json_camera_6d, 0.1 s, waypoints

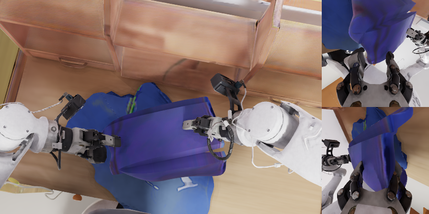R 86 56 983, -59 5 81, 78 30 55, 66. L -125 100 974, 80 21 56, 59 -46 -67, 55. Camera 1165, 0 -20 -98
{"right": {"position": [0.086, 0.056, 0.983], "rotation": [0.213, -0.953, 0.215, 0.778, 0.298, 0.553], "gripper": 0.066}, "left": {"position": [-0.125, 0.100, 0.974], "rotation": [-0.116, -0.865, 0.488, 0.586, -0.456, -0.670], "gripper": 0.055}}

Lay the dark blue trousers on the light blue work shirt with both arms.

{"right": {"position": [0.072, 0.132, 1.000], "rotation": [0.181, -0.954, 0.239, 0.772, 0.289, 0.566], "gripper": 0.056}, "left": {"position": [-0.125, 0.182, 0.988], "rotation": [-0.113, -0.857, 0.503, 0.569, -0.471, -0.675], "gripper": 0.049}}
